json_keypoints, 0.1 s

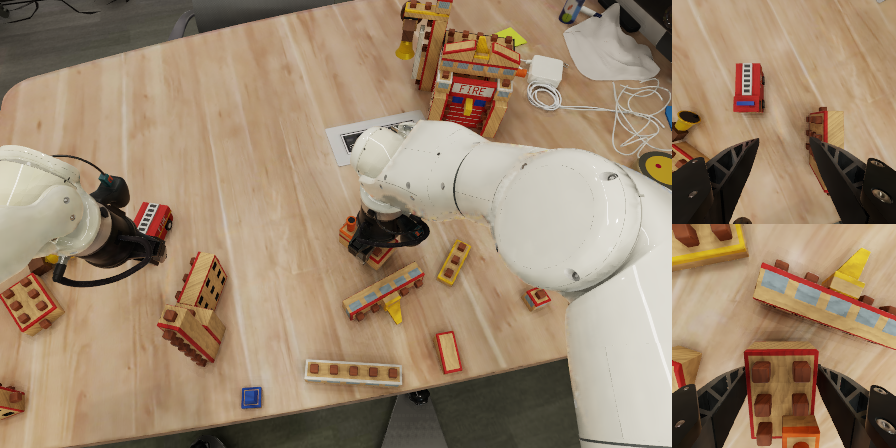R 521 -206 33, -1 1 -100, -57 82 1, 63. L 536 184 143, 23 -11 -97, -42 -91 1, 61. Camera 171 -46 744, 50 -12 -86, -24 -97 0
{"right": {"points": [522.0, -207.1, 153.5, 544.8, -240.0, 32.9, 497.1, -171.7, 34.1]}, "left": {"points": [508.6, 198.0, 259.4, 519.5, 147.7, 143.7, 553.5, 221.2, 143.3]}}

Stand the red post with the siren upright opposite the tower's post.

{"right": {"points": [524.8, -207.6, 182.0, 537.1, -224.0, 61.9, 512.9, -189.6, 62.1]}, "left": {"points": [508.4, 198.3, 259.3, 519.3, 147.8, 143.6, 553.4, 221.5, 143.2]}}
